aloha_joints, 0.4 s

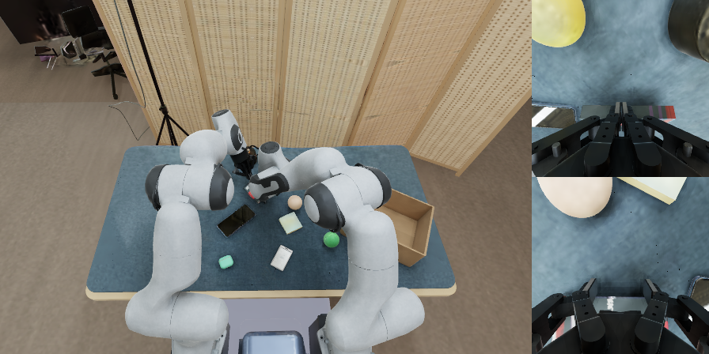R joints 17 36 8 -112 -10 146 115, 547 16 22, -2 -1 -100, -79 62 1, 60. L joints -5 41 -2 -93 -21 119 -91, 619 105 69, -25 -32 -92, 79 -62 0, 1. Camera -136 39 1189, 56 -1 -83, 1 -100 2
[-0.079, 0.712, -0.043, -1.628, -0.373, 2.085, -1.581, 0.02, 0.303, 0.630, 0.148, -1.948, -0.166, 2.540, 2.016, 0.71]

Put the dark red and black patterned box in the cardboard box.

[-0.058, 0.699, -0.088, -1.642, -0.436, 2.017, -1.564, 0.00, 0.312, 0.665, 0.148, -1.905, -0.165, 2.552, 2.023, 0.71]
